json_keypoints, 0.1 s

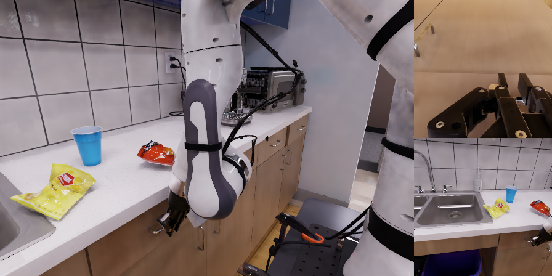R 486 0 51, 33 0 -94, 3 100 1, 20. Camera 87 394 508, 55 -78 -31, -82 -58 0
{"arm": {"points": [446.8, 0.3, 164.4, 485.6, -20.4, 51.0, 486.8, 20.1, 51.2]}}

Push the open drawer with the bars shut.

{"arm": {"points": [459.0, 1.7, 154.2, 500.5, -20.4, 41.9, 502.4, 19.9, 42.0]}}
